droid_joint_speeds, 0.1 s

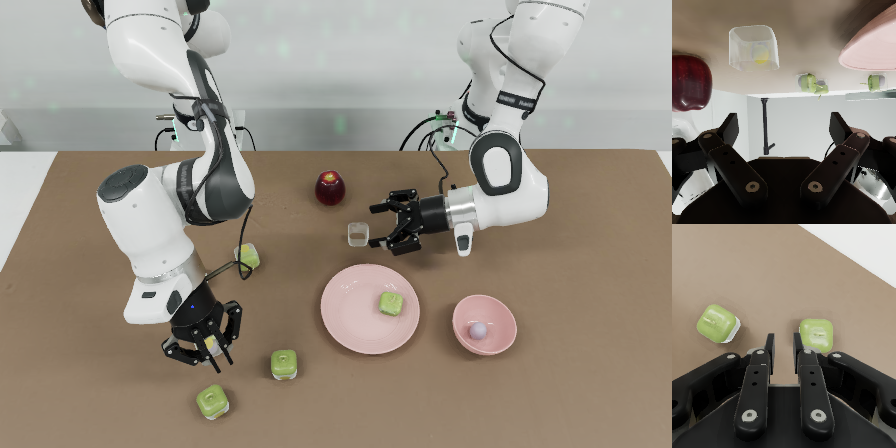R joints 11 29 -1 -94 19 146 -37, 763 -230 118, 37 27 -89, 57 -82 0, 20. L joints -4 14 -19 -129 -83 120 -40, 471 39 93, -8 -92 -39, 99 -10 4, 88. Camera 1042 -65 880, -59 3 -81, 3 100 2

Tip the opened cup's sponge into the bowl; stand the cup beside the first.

[0.00, 0.05, -0.01, 0.03, -0.01, 0.05, 0.05, 0.77, 0.02, 0.14, 0.06, 0.24, 0.23, -0.21, -0.08, 0.00]
